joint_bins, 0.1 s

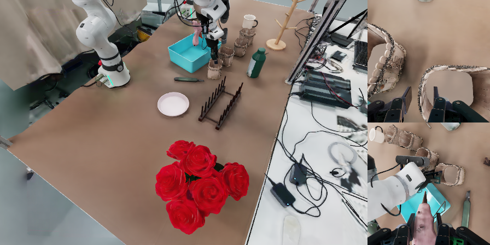R joints 15 -2 -5 -116 36 105 -30, 486 -297 354, -17 55 -82, 41 -72 -56, 34. L joints -58 66 2 -47 17 116 -81, 509 -116 74, 30 9 -95, 28 -96 -1, 35. Camera 826 -1098 776, -30 50 -81, 87 49 -2

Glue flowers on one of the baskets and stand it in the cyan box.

128 128 128 128 128 128 128 1 128 128 128 129 128 128 128 94
